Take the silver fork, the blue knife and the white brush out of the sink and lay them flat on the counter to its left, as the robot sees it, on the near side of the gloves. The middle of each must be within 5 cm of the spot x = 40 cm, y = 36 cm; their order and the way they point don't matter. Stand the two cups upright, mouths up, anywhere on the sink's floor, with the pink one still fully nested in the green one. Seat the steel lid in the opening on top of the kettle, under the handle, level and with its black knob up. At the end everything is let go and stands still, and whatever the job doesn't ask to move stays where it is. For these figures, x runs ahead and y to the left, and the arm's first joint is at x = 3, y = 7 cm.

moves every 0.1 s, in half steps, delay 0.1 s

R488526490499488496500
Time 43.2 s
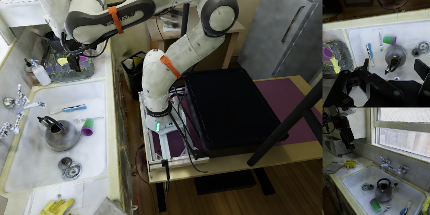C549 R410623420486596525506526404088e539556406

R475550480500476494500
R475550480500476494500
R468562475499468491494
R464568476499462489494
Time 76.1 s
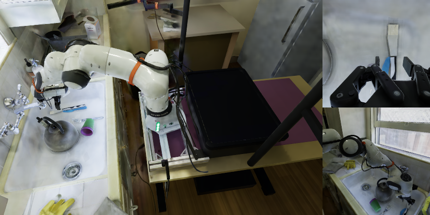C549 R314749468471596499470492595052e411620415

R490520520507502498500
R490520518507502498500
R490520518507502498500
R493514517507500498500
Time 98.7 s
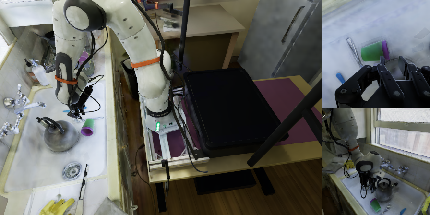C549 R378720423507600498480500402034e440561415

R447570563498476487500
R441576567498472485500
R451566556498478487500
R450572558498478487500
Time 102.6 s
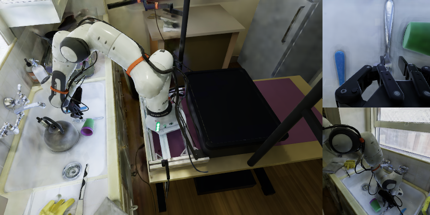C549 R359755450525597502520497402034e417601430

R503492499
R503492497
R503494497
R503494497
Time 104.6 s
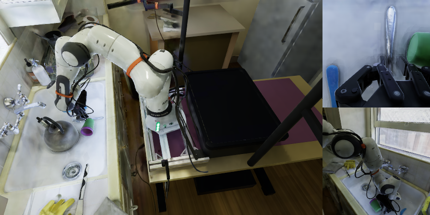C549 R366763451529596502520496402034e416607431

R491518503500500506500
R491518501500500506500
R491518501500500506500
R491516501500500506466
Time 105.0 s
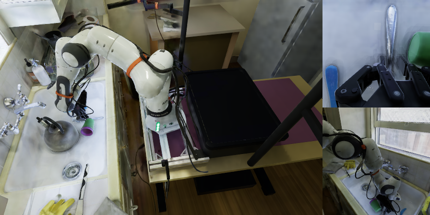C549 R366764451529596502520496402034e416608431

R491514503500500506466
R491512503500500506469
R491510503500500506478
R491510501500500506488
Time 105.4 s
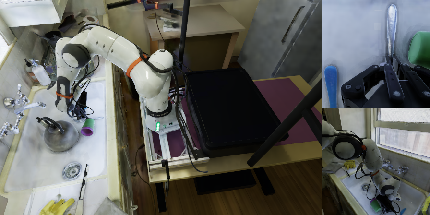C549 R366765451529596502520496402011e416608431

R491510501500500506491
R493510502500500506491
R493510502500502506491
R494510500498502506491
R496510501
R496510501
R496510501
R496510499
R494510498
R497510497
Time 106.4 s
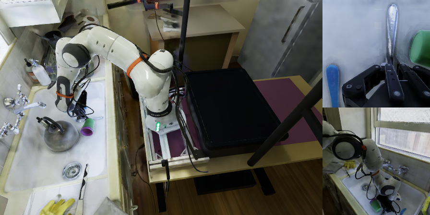C549 R365765452528596502520497402009e416608431

R497510497
R497510497
R497510497
R497510497
R497510497
R491484495
R485456495
R484418484501496509491
R487380475502492513491
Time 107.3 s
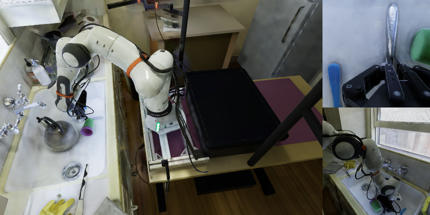C549 R364764452527596503520497402009e416607431

R505348458506484521491
R527328441509478526491
R542362446507484519491
R556358442509484519491
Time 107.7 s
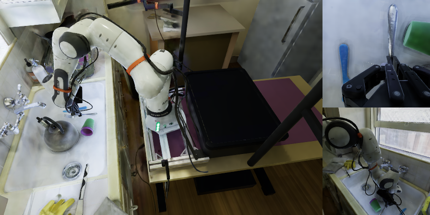C549 R358749449515599506528502404009e420594428

R560354443511482524491
R560344437514480530491
R557374447510488520491
R559368439508486521491
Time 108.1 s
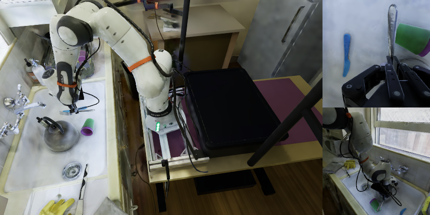C549 R361732442502599512539510408009e427576422

R561368427508482521491
R565362414507476523491
R561390427505484516491
R562408423503486511491
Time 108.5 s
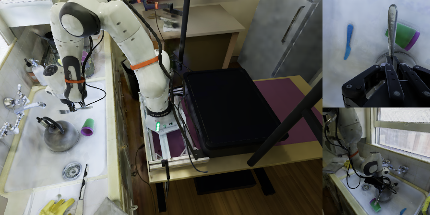C549 R365717433490598516549519415009e437563414

R561422425502486507491
R559430420500484506491
R550442436500488506491
R551450432499488504491
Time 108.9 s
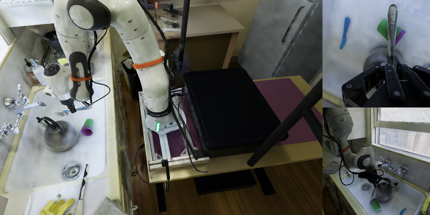C549 R370708423485598516557521421009e447555409

R553456426499484502491
R558458416498482499491
R549464430498486499491
R553468426499484496491
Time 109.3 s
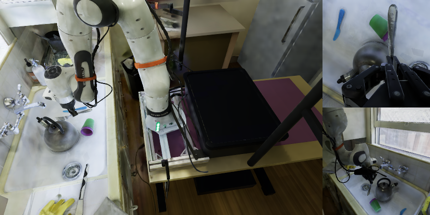C549 R375704412484598514565521427009e453552407

R554474427501482492491
R561478419502478488491
R553478437503484490491
R555480433502484488491
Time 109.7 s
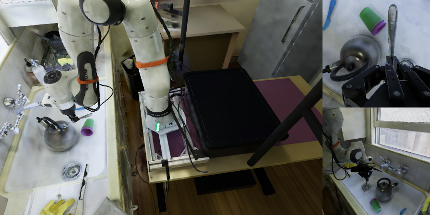C549 R379703401485598512573519434009e456550405

R557480432502482488491
R562482423502480486491
R555482440502484488491
R555482438502484488491
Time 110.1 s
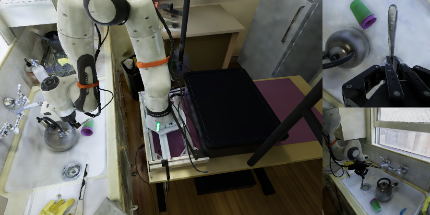C549 R384704390489599510580515442009e458549402

R556482436502482486491
R560484424502480486491
R552484441504484489491
R551484438504482489491
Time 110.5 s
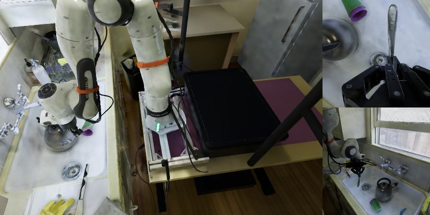C549 R390704379493599509586511451009e459549399

R551484437504482489491
R553484426504480487491
R541484442504484489491
R541486437506484489491
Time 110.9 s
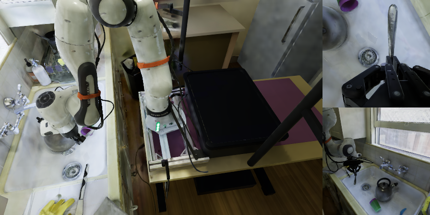C549 R396704368497600509592507461009e460549396

R539490435506482489491
R543494423506478487491
R537496436504484489491
R536502432506484489491
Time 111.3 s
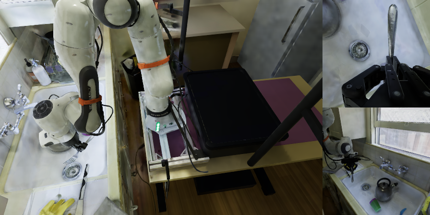C549 R401704358499599511596504471009e460549393

R537506430506482489491
R540508420508480488491
R533506437507484490491
R532510432509482492491
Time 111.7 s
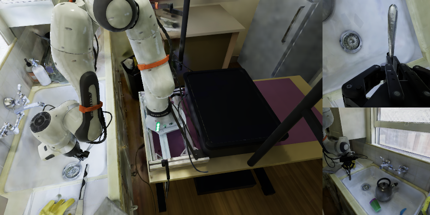C549 R405705347501599512598501481009e459551390

R531512430511482493491
R533516422513478493491
R526512439512484495491
R524514436513484498491
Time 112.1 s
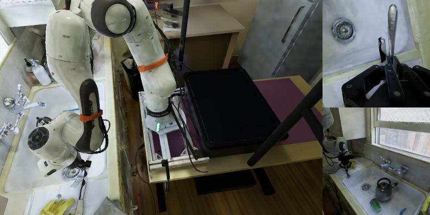C549 R410707336503599515600498492009e456553385

R525518434515484498491
R528520425517482499491
R524516436515486500491
R521522441513488500491
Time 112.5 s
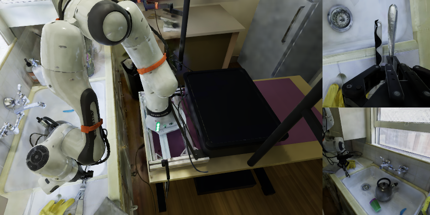C549 R414710326503598519600497504009e453557379

R514524454512490502491
R512524462512492502491
R511522466512494502491
R510516474510498503491
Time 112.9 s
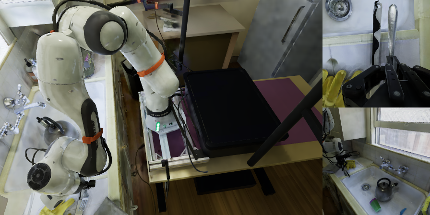C549 R416714318502598522599496512009e450561374

R505516483510500503491
R504514495508502502491
R501514503507504504491
R501516504507504504491
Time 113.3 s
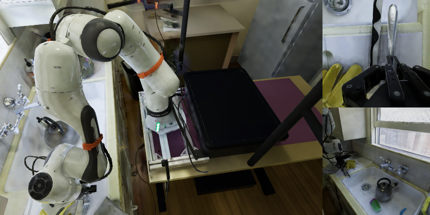C549 R417717315502597523599495514009e448564371

R499516504507504504491
R499516502505504504491
R499510502505504506491
R499504502505506506491
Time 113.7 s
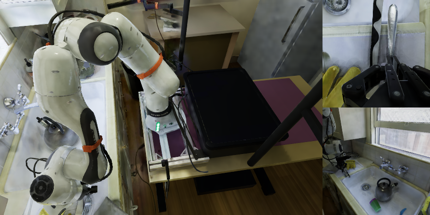C549 R417720315502597524599494514009e446566370

R500500500505506506491
R500496500503504505491
R500496500503504505491
R500496500505504506491
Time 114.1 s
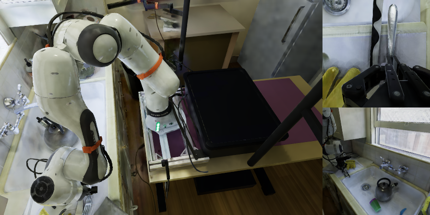C549 R417721315502597525599494514009e446567369

R500496500505504506491
R500496500505504506491
R499496502505504506491
R501496503505504506491
R501496503503504503491
R501494503
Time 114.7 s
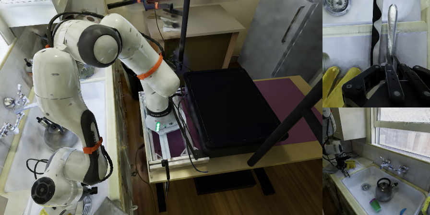C549 R417721315501597525599496513009e446567369

R499494504
R498494506
R500494506
R503494505
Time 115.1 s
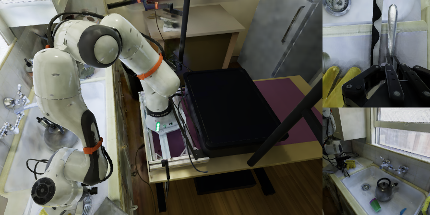C549 R417721315501597525599496513009e446567368

R503494505
R503494505
R503494505
R503494505
R503494505
R503494505
R501494503
R502494501
R500494500
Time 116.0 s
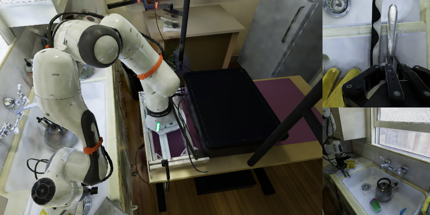C549 R417721315501597526599496512009e446567368

R500494500
R500494500500500500514
R500494500500500500512
R502494501500500500512
R502494501
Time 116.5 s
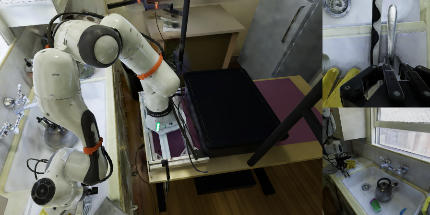C549 R417721315501597526599496512019e446567368

R501496503
R502496501
R501496503
R502496501
R502496501
R501496503
R501496503
R501468503
R501440503
R498428527494506505500
R496422553487510507500
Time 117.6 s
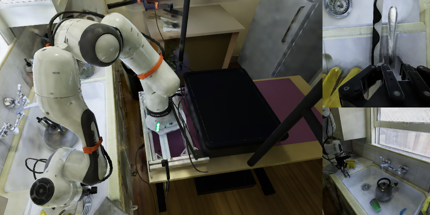C549 R416718315500596526599497512021e448565369

R499434571484512505500
R500452592477516505500
R502468599473518506500
R502476606470520507500
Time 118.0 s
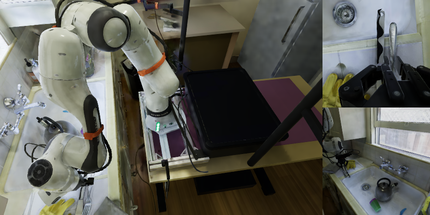C549 R413710323497598521600502506021e453558377

R506482586477516505500
R503482585477516505506
R499484584478518504506
R492486592476520503500
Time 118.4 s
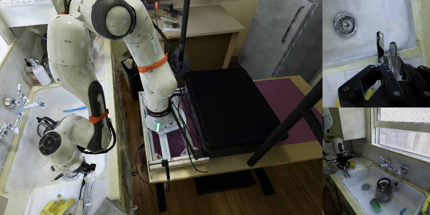C549 R412709336496599513600505496025e456553384

R493488575480514502500
R487490580482516503500
R487492580483518501500
R482494589481520500500
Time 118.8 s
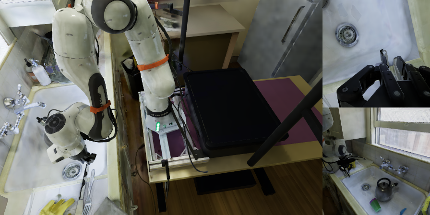C549 R409709347497600506599504485027e458551390

R485494573484514499500
R482496576484516499500
R482496578484518497500
R477498585484520497500
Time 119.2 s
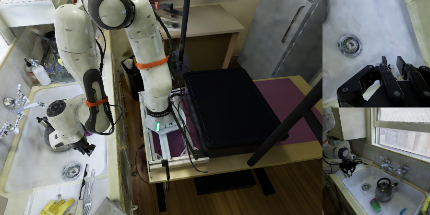C549 R406710358500600501596500474027e457550395

R482498572487516500500
R478500575487516500506
R478504575488518498506
R474508584487522496500
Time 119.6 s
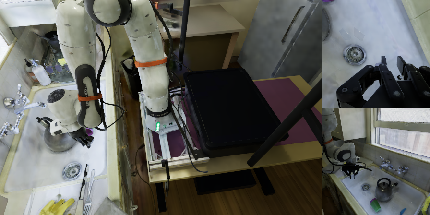C549 R403710370503600496593496463031e456550400

R478510569490518497500
R477514572489518494500
R475516572488520492500
R469518578487522489500
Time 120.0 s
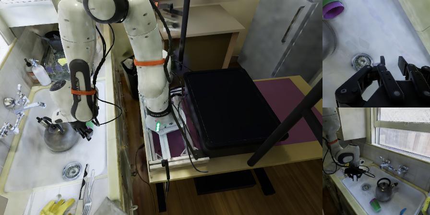C549 R400711381505600492588492453033e454551406

R471514564488518490500
R468516568488518490510
R468518568487520489510
R465518579487524489508
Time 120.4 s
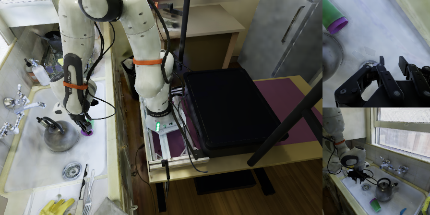C549 R396713392508599487581486443040e452553412

R469516566488518492500
R467518571488520492500
R466520573488520492500
R464520581487524489500
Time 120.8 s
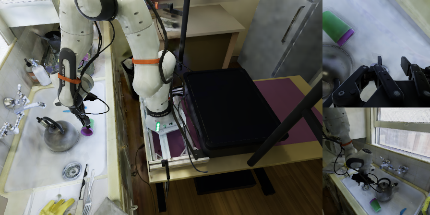C549 R393715403511598483573480435044e449555418

R468518568488518492500
R466520569488518492500
R463524572490520493500
R456526579490522493500
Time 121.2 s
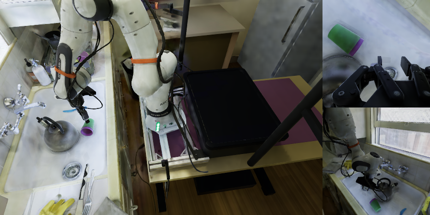C549 R389717413514597479564475428044e446558424

R463522564491518495500
R459526565493518496500
R456528566495520494500
R449532574498522493500
